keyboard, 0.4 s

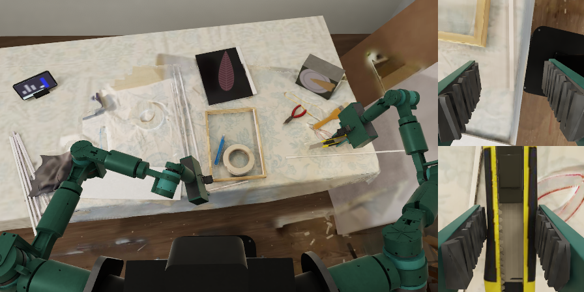R 493 1103 508, -24 97 -7, -25 1 97, 35. L -48 1094 306, 26 96 7, 25 0 -97, 47. Camera 1155, 1 92 40, 100 -1 0

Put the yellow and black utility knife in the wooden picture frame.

R> a6 r2 w1 x16 L> x1
